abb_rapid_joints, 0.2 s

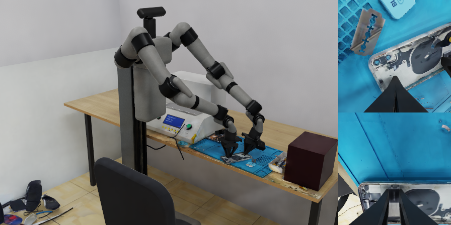R joints -42 -1 -79 -60 -42 2 -64, 444 90 16, -1 -1 -100, 50 87 -1, 12. L joints -36 12 -39 -48 -12 55 -69, 497 164 14, -28 -28 -92, -63 -67 39, 0. Torso joints 680. Base. Camera 1151 -1367 822, -56 76 -34, 81 59 0
T_ROB_R: MoveAbsJ [-41.8,-0.9,-79.0,-60.3,-41.9,1.6,-64.0], vmax, fine, tool0;
T_ROB_R: g_MoveTo 12.3;
T_ROB_L: MoveAbsJ [-36.5,11.9,-38.7,-47.7,-11.6,55.3,-69.4], vmax, fine, tool0;
T_ROB_L: g_MoveTo 0.0;
Set_torso [680.0];
Set_base [0.0,0.0,0.0];

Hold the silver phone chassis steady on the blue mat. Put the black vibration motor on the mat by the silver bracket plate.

T_ROB_R: MoveAbsJ [-41.6,-0.7,-79.0,-60.3,-42.0,1.1,-63.5], vmax, fine, tool0;
T_ROB_R: g_MoveTo 8.6;
T_ROB_L: MoveAbsJ [-36.0,11.8,-39.0,-47.6,-11.8,55.3,-69.0], vmax, fine, tool0;
